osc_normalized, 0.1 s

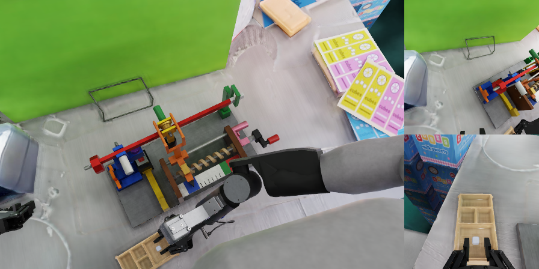R 190 138 21, -18 80 -58, 98 22 -1, 22. L 319 347 243, 41 -39 -82, -32 -91 27, 23. Camera 117 64 928, 32 -11 -94, -32 -95 0

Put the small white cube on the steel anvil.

[-0.003, 0.012, -0.006, 0.000, 0.000, 0.000, 0.39, 0.000, 0.000, 0.000, 0.000, 0.000, 0.000, 0.33]
